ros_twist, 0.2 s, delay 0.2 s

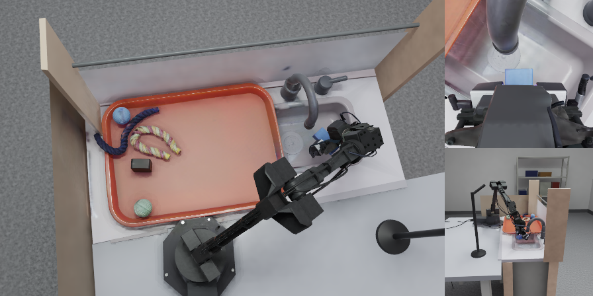R 240 -304 102, 28 22 -93, 61 -79 -1, 28. Camera 0 1 947, 26 -7 -96, -7 -100 5

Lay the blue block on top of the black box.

twist: {linear: {x: -0.001, y: -0.003, z: 0.003}, angular: {x: 0.00, y: 0.00, z: 0.00}}
gripper: {position: 0.000}
